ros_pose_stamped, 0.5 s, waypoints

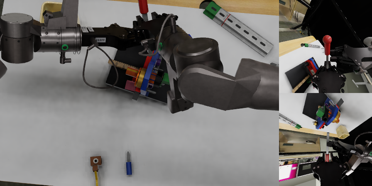R 472 11 263, 58 34 -74, -39 91 10, 24. L 450 13 219, 19 -94 -28, -58 -34 74, 8. Camera 149 -7 1087, 20 2 -98, 10 -99 0
right_pose: {position: {x: 0.4723, y: 0.0106, z: 0.2630}, orientation: {x: -0.170, y: 0.917, z: 0.120, w: 0.339}}
right_gripper: {position: 0.0238}
left_pose: {position: {x: 0.4501, y: 0.0127, z: 0.2186}, orientation: {x: 0.775, y: -0.194, z: 0.261, w: 0.542}}
left_gripper: {position: 0.0080}

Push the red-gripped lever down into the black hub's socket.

right_pose: {position: {x: 0.4794, y: 0.0141, z: 0.2543}, orientation: {x: -0.169, y: 0.918, z: 0.120, w: 0.339}}
right_gripper: {position: 0.0000}
left_pose: {position: {x: 0.4504, y: 0.0129, z: 0.2191}, orientation: {x: 0.775, y: -0.194, z: 0.261, w: 0.542}}
left_gripper: {position: 0.0000}
